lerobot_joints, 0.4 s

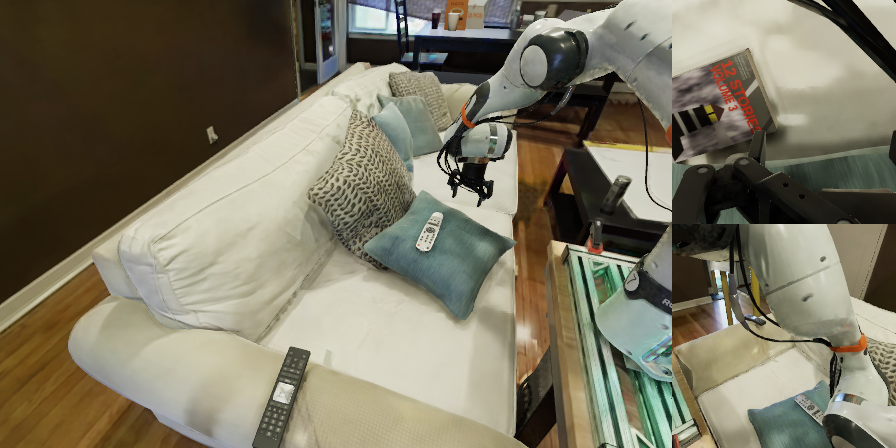R joints -47 63 -14 -89 23 149 -144, 326 -575 155, -1 0 -100, -94 34 1, 85. Camera 351 552 844, 31 -73 -60, -92 -38 -1
{"j1.pos": -47.2, "j2.pos": 63.0, "j3.pos": -13.6, "j4.pos": -88.6, "j5.pos": 23.4, "j6.pos": 148.6, "j7.pos": -144.4, "grip.pos": 100}

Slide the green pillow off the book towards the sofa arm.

{"j1.pos": -49.4, "j2.pos": 71.2, "j3.pos": -11.0, "j4.pos": -84.2, "j5.pos": 24.6, "j6.pos": 153.0, "j7.pos": -145.8, "grip.pos": 100}
